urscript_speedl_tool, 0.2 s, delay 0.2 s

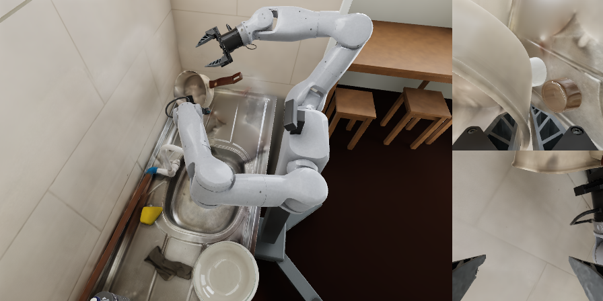R -90 573 854, -90 34 -29, 43 47 -77, 82. L -153 828 812, -6 64 76, 16 76 -63, 6. Camera 1024, 0 81 58, 100 0 0

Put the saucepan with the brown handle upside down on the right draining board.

speedl(in_tool([0.000, 0.000, 0.000, 0.00, 0.00, 0.00]), a=5) # right
rq_move(0) # right
speedl(in_tool([0.015, 0.073, -0.090, -0.06, 0.14, -0.78]), a=5) # left
rq_move(255) # left
